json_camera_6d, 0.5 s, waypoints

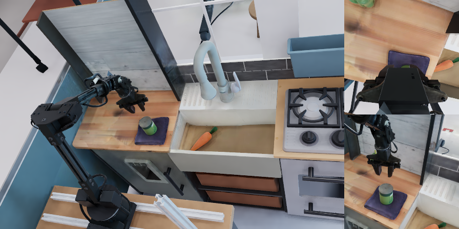R -113 -22 1052, 33 47 82, 94 -24 -25, 27. Camera 988, -33 -55 -77
{"arm": {"position": [-0.113, -0.022, 1.052], "rotation": [-0.080, -0.849, 0.522, 0.939, -0.239, -0.246], "gripper": 0.027}}

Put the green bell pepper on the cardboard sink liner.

{"arm": {"position": [-0.192, -0.112, 1.138], "rotation": [-0.018, -0.963, 0.267, 0.941, -0.106, -0.320], "gripper": 0.024}}
